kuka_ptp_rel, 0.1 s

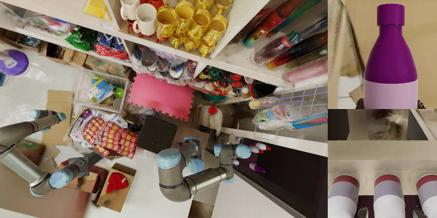R joints 1 -119 145 -144 -100 20, 91 -828 583, -16 -46 -87, 94 -35 1, 46. L joints 111 -28 105 -167 -91 -312, 475 796 123, 0 0 -100, 45 89 0, 47. Camera 372 -226 1601, 6 -5 -100, -8 -100 4

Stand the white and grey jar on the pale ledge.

R: PTP_REL {A1 0.13, A2 -1.04, A3 -0.40, A4 1.51, A5 -0.05, A6 0.13}
R: GRIP(73.9)
L: PTP_REL {A1 -0.12, A2 -0.83, A3 0.50, A4 0.32, A5 0.00, A6 -0.13}
L: GRIP(6.3)
